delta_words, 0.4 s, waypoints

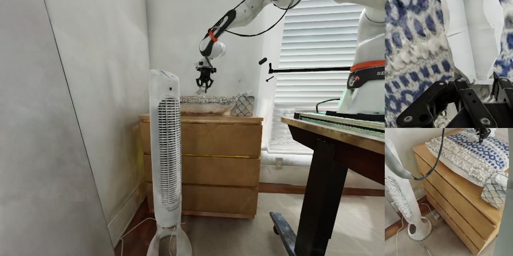R 87 -78 1038, -8 98 16, 92 13 -37, 33. Camera 93, 0 20 98, 100 0 0

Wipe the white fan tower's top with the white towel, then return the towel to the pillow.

R left 14 down 11 away 5 tipnear 1 ccw 1 tipleft 3 close 33
